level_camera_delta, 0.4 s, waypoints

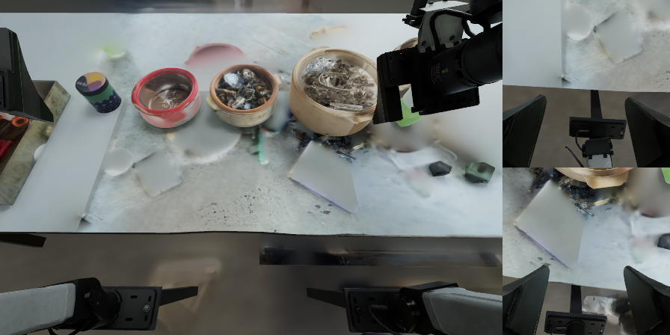R 270 312 272, -2 85 52, 98 -8 17, 82. L -360 259 226, -2 88 48, 100 1 3, 85. Camera 564, 0 89 45, 100 0 0

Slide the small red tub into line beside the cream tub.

R566462441488514511501 L500500500500500500501
